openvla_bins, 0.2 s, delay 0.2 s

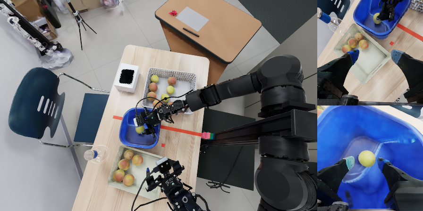R -101 121 786, -64 45 62, -31 -89 33, 55. L -8 254 616, -44 -26 86, 87 -35 34, 77. Camera 850, 0 -30 -95

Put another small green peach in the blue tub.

149 108 103 142 140 116 145 128 128 128 128 128 128 213
